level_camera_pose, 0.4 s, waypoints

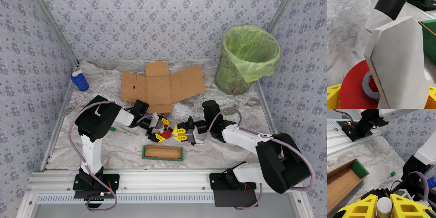R 47 711 286, -96 20 -20, -28 -69 67, 13. L 3 839 349, 90 32 -29, -30 0 -95, 70. Camera 853, -1 87 50, 100 1 0
R512678321404520480472431567013 L501710337590532471470500405070

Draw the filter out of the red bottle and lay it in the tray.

R512677321404517477472430566000 L499717338589537473472499404059
